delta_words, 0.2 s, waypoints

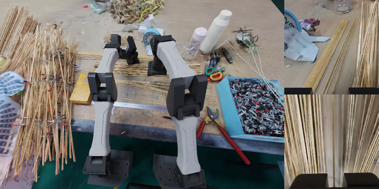R 36 544 412, 0 99 12, -7 12 -99, 1. L -33 586 560, 82 48 31, 29 12 -95, 13. Camera 598, 0 89 46, 100 0 0

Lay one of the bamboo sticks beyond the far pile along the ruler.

R right 19 up 21 near 33 tipnear 3 cw 1 close 1 L left 3 down 15 near 2 tipnear 1 ccw 1 tipleft 2 open 1
